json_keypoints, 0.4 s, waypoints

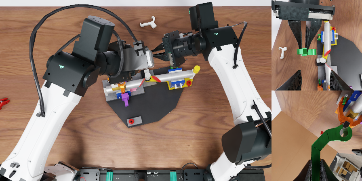R 390 -32 258, 13 79 -60, -81 -27 -52, 11. L 322 21 332, 36 -62 -69, -93 -18 -32, 34. Camera 41 24 908, 32 0 -95, 0 -100 0
{"right": {"points": [374.6, -127.1, 329.2, 402.3, -27.9, 265.7, 376.9, -36.2, 249.3]}, "left": {"points": [278.1, 95.2, 415.4, 296.3, 15.6, 323.4, 346.8, 25.6, 340.8]}}

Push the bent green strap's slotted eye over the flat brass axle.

{"right": {"points": [351.6, -121.7, 341.3, 371.0, -19.2, 281.2, 354.1, -23.7, 271.5]}, "left": {"points": [272.3, 104.4, 426.5, 295.4, 25.3, 335.2, 344.8, 36.1, 354.3]}}
